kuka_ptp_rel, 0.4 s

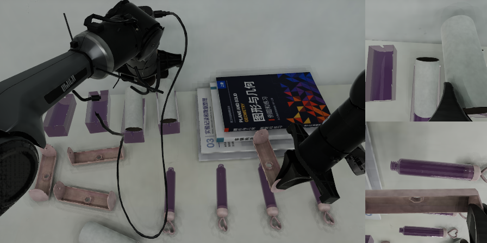R joints 14 102 -61 32 54 76, 295 -132 84, -5 43 -90, -99 -13 -1, 1. L joints -28 120 -108 25 52 -42, 519 120 163, 58 7 -81, 9 -100 -3, 38. Camera 12 29 565, 67 3 -74, -1 -100 -4

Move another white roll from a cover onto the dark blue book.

R: PTP_REL {A1 -6.00, A2 -2.31, A3 9.76, A4 2.13, A5 -4.40, A6 -4.91}
R: GRIP(0.0)
L: PTP_REL {A1 -7.00, A2 4.69, A3 -5.04, A4 7.23, A5 0.80, A6 -9.53}
L: GRIP(31.6)
